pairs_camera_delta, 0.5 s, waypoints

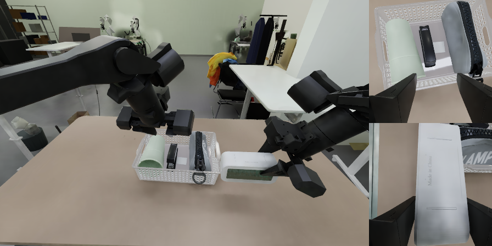R 197 104 385, -52 60 61, 10 -66 74, 44. L -61 29 434, 15 52 84, 97 8 -22, 46. Camera 468, 1 -83 -56

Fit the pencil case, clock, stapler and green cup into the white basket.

R: position x=-22 y=-13 z=-35 rotation rx=+1.4 ry=-5.5 rz=-5.1 grip=-22 | L: position x=-2 y=-13 z=-44 rotation rx=+0.5 ry=+6.7 rz=+4.0 grip=+29
